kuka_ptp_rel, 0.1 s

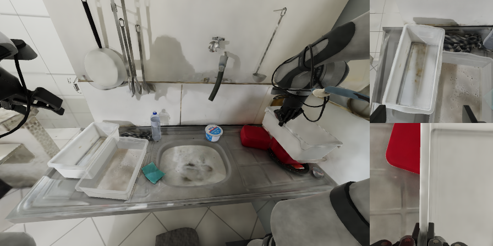R joints -12 -2 -17 -128 -9 130 -22, 458 -587 254, 1 -13 -99, -5 -99 13, 12. L joints 7 -65 4 -164 -1 128 10, 350 360 400, 50 1 -87, -1 -100 -1, 89. Camera -18 -11 627, 79 -11 -60, -10 -99 5

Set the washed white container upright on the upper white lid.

R: PTP_REL {A1 -0.69, A2 1.40, A3 -0.43, A4 1.61, A5 0.81, A6 0.05, A7 -1.47}
R: GRIP(0.3)
